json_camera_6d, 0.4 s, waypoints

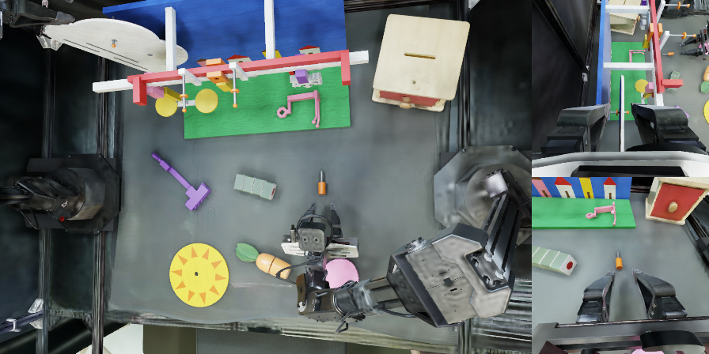R 123 66 821, 17 -82 55, 95 -1 -31, 32. L -294 -249 561, 73 4 68, 2 100 -8, 24. Camera 875, -23 -5 -97
{"right": {"position": [0.123, 0.066, 0.821], "rotation": [-0.255, -0.578, -0.775, 0.952, -0.009, -0.307], "gripper": 0.032}, "left": {"position": [-0.294, -0.249, 0.561], "rotation": [0.682, -0.076, -0.728, 0.024, 0.996, -0.082], "gripper": 0.024}}

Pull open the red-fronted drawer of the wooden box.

{"right": {"position": [0.222, -0.049, 0.774], "rotation": [-0.142, -0.601, -0.787, 0.952, 0.135, -0.274], "gripper": 0.041}, "left": {"position": [-0.294, -0.249, 0.561], "rotation": [0.682, -0.076, -0.728, 0.024, 0.996, -0.082], "gripper": 0.024}}
